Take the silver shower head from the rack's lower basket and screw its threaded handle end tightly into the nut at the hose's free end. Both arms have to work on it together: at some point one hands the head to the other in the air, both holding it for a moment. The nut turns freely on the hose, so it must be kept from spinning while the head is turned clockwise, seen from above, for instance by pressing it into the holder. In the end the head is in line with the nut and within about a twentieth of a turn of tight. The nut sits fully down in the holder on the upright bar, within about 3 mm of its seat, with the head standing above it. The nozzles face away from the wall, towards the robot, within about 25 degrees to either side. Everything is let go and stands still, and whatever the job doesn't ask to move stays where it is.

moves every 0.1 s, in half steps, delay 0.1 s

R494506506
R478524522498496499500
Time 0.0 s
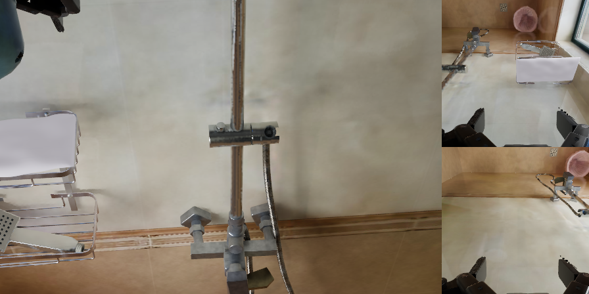C551 R590629415498588547400502491088 L440630398496589546400500491087

R450550545498492496500
R421580563496488495500
R396608574496486495500
R376636573494482494500
R359660566493480491500
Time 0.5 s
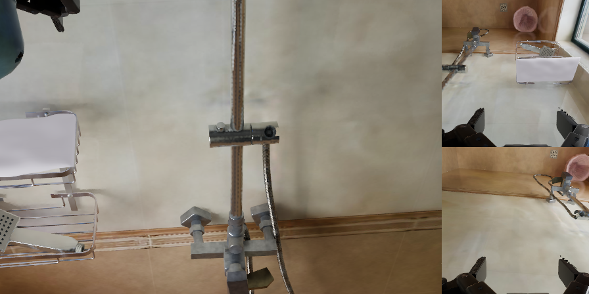C551 R574645426496589545402504483088 L440630398496589546400500491087

R347680547494478490500
R345696523495476488500
R351706496495474488500
R362710470495474488500
R380706448495474488500
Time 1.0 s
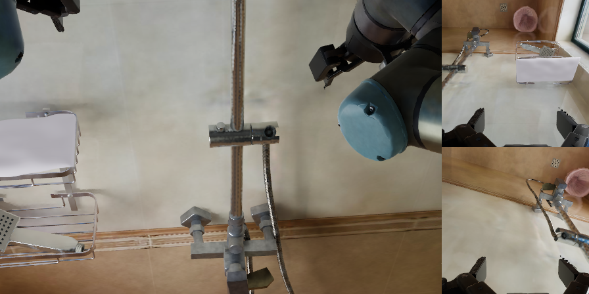C551 R541687433496591540407511465088 L440630398496589546400500491087

R402694431496474486500
R425678419498474487500
R448660411500474488500
R468638412500476488500
R486614417500478488500
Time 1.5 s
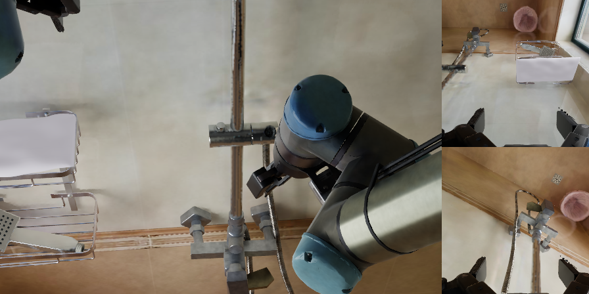C551 R522728416497592538417519447088 L440630398496589546400500491087

R495588430501482491500
R502566441501486494500
R504546458503490495500
R504528474502494497500
R502512489
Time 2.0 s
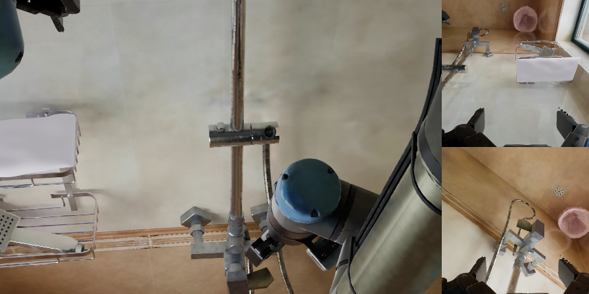C551 R521745403498592538426524437088 L440630398496589546400500491087

hold
hold
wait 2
R487502502497498501500
R454510508495492504500
R405520516492484509500
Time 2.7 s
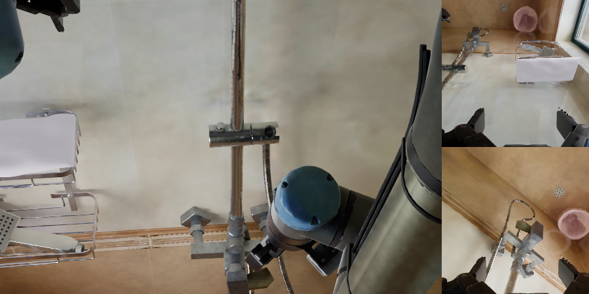C551 R521746402498592538426524437088 L440630398496589546400500491087

R357530527491474516500
R320538538491466520500
R296546547492460525500
R285552555494456529500
R285556562498452531500
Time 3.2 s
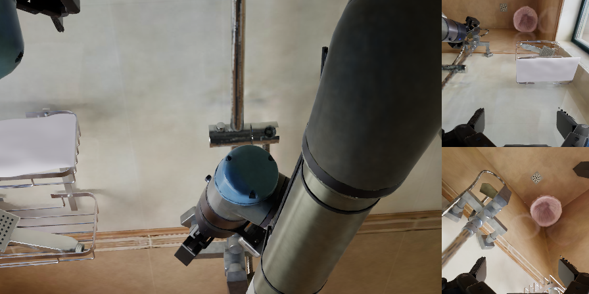C551 R483754409475593529442509419088 L440630398496589546400500491087

R295558565504450533500
R314556565509450533500
R341552562513452533500
R370546556515458530500
R401542546515464525500
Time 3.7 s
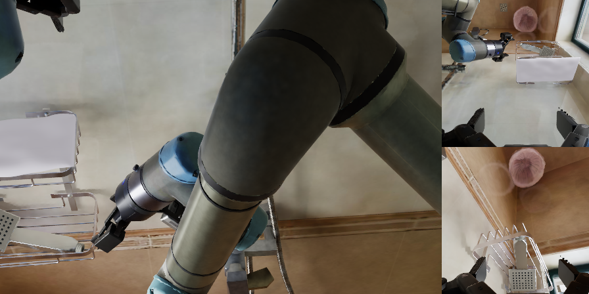C551 R440766423444581517475503403088 L440630398496589546400500491087

R430532533512474519500
R460520521509482512500
R485510510504492505500
R497504505
hold
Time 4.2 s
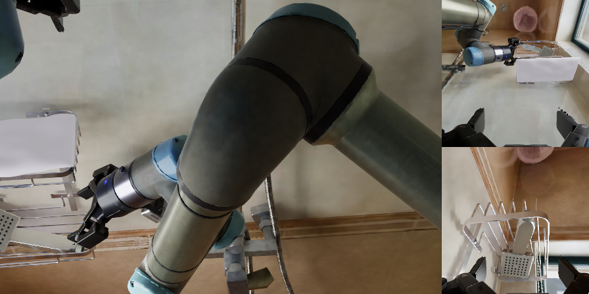C551 R428772429433573512491508401088 L440630398496589546400500491087

hold
hold
hold
R491506504497502501460
R481514505493502500460
R482512503493500500460
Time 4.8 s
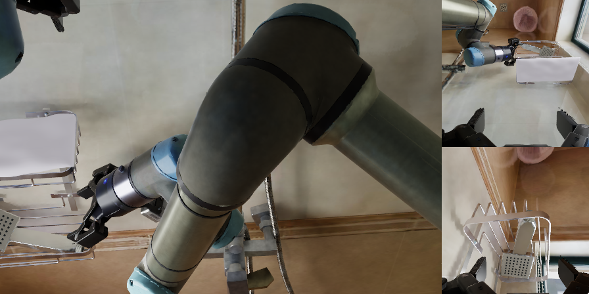C551 R427772429433573512490508401079 L440630398496589546400500491087

R483514502492500502473
R480514502492500502489
R472518504489502503500
R472518504487500502500
R473518503487500502500
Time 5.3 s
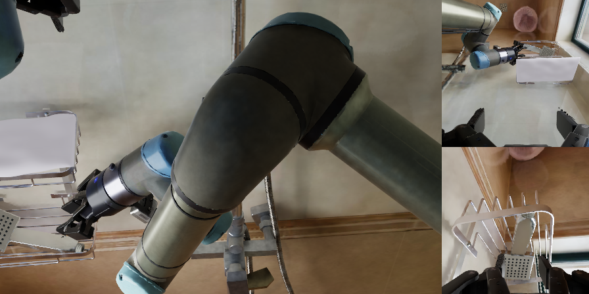C551 R422775430432573507490500401045 L440630398496589546400500491087

R477516503490500501500
R477516503490500501500
R476516505490500501500
R472518504487500502500
R472518504489502503500
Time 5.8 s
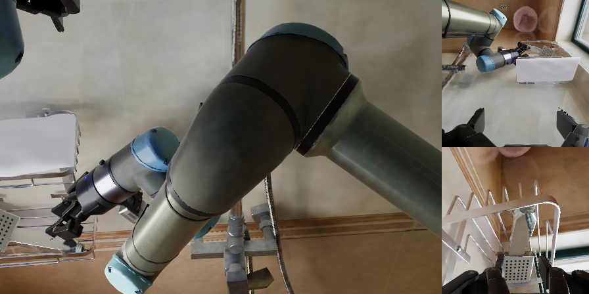C551 R416779431431572501490492401045 L440630398496589546400500491087

R472520504489502503500
R475518504490502501500
R483514502491500499500
R486514501493500500500
R486518501
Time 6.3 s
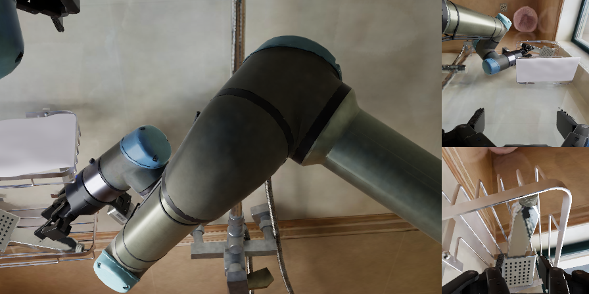C551 R411782432430571496489484402045 L440630398496589546400500491087

R483522502
R486520501497500501500
R485518498
R488516497496500500500
R491512499
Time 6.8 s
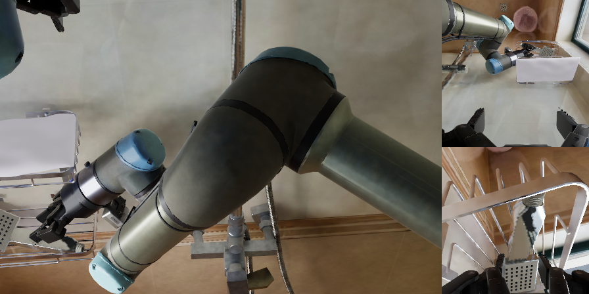C551 R407786432429571495490482402045 L440630398496589546400500491087

R492512498
R492512498
R492514498
R494512499
R495512497
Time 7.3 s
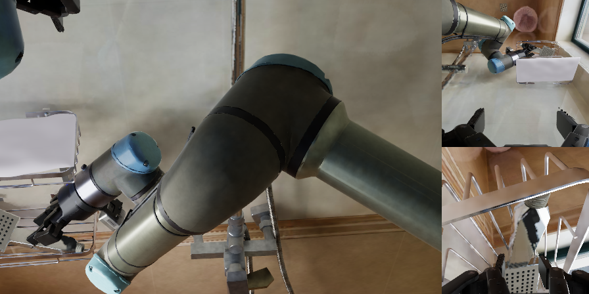C551 R406789432430571494490481402045 L440630398496589546400500491087

R495510497
R495508497
R496508500
R497508498
R497508498
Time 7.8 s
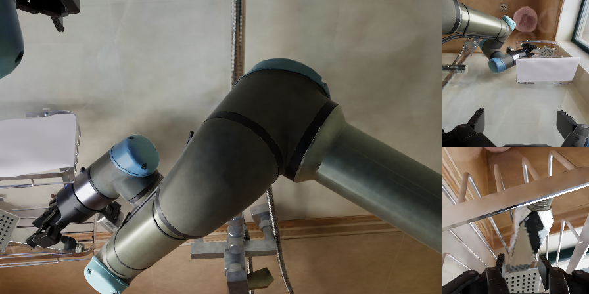C551 R405791432430571494490481402045 L440630398496589546400500491087

R497506498
R497506498
R497506498
R497506498
R497504498
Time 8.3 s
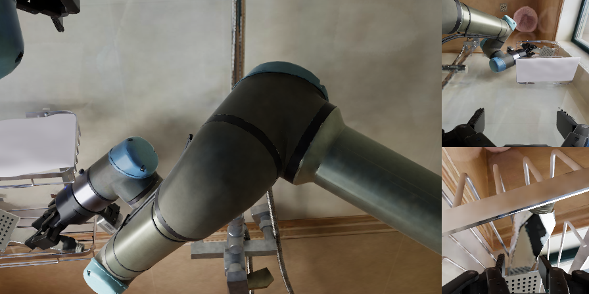C551 R404792432430571494490481402045 L440630398496589546400500491087

R499504497
hold
R500502500503500499500
R501502503507498500500
R500502504510496499500
R500500504512496500500
R500502504510496499500
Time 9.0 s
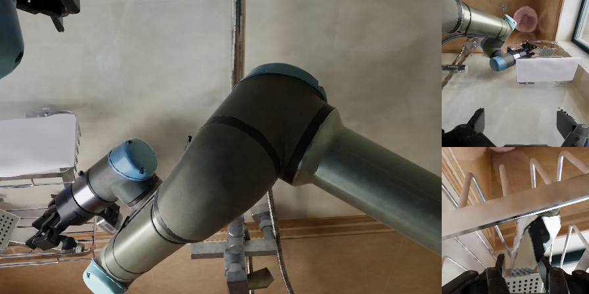C551 R404793433430571496491485402045 L440630398496589546400500491087

R500500504509498501500
R498498503504498500460
R497498501503500499460
R499500497500500500460
R499500497500500500466
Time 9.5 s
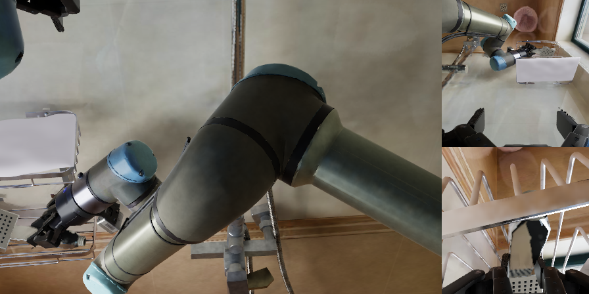C551 R404793434430572498492490401034 L440630398496589546400500491087

R499500497500500500466
R498500499500500500466
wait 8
R502486497501500505490
R501472494502500513490
R503442490502502524490
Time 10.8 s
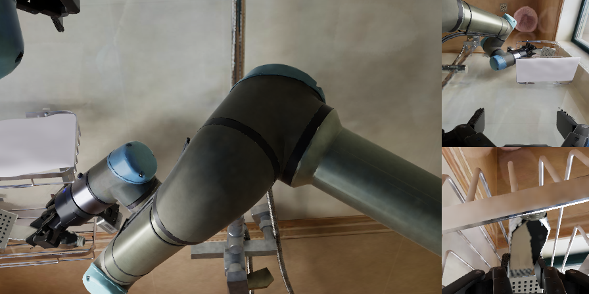C551 R404792433429570498492490401034 L440630398496589546400500491087

R502416489503504534490
R522410467502500532490
R538418443501494522490
R554426423499490513490
R557428420500488512490
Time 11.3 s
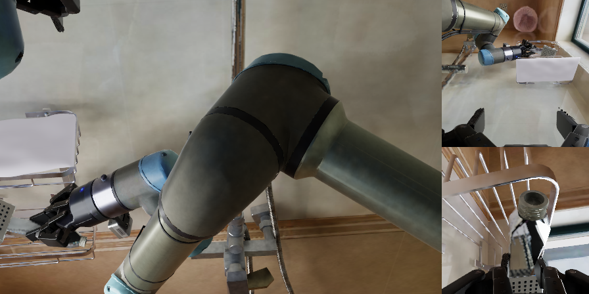C551 R409776425416555498495490401034 L440630398496589546400500491087

R560430417501488510490
R559430416501486510490
R562430423503490511490
R565430429504492514490
R572430452510500518490
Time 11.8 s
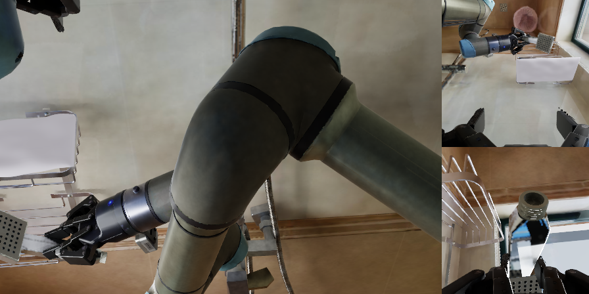C551 R421762408413548491505490401034 L440630398496589546400500491087

R578432467516506521490
R583434489523512525490
R586434495526516527490
R590434502528518528490
R594438502526518527490
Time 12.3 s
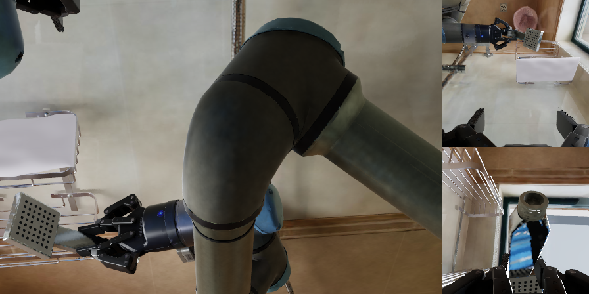C551 R441746401405531503499506400034 L440630398496589546400500491087

R591440500526518527490
R592438501526518527490
R592440501526518527490
R592438501526518527490
R590442502526518527490
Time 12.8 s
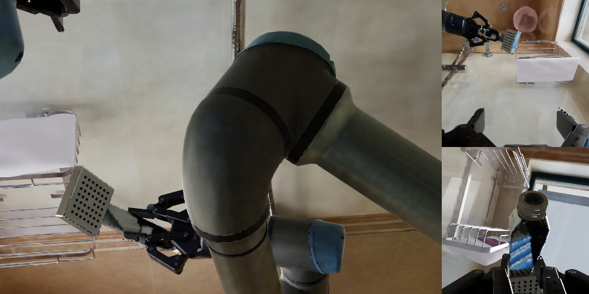C551 R459733401402510519484522404034 L440630398496589546400500491087

R588442501524518526490
R566456499518512520490
R547470502512508514490
R521488503506504506490
R511496502
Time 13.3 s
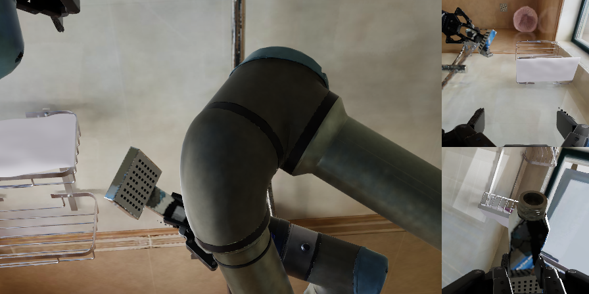C551 R477721401405488530468534411034 L440630398496589546400500491087

hold
hold
hold
L503522506495496493500
L511580520483486474500
L526658531464468446500
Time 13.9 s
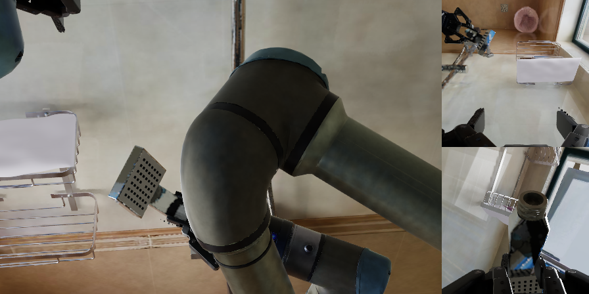C551 R477721401406487530467534412034 L441632399498590544401503490087

L541718529445450424500
L557738513432436414500
L568724496426430413500
L569690480427430420500
L560640477436440435500
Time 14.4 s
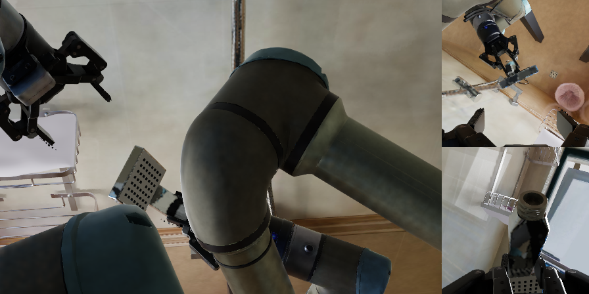C551 R477721401406487530467534412034 L452679402542590510430539440087

L542584480457460459500
L519536491481482482500
L504508498496496495500
hold
hold
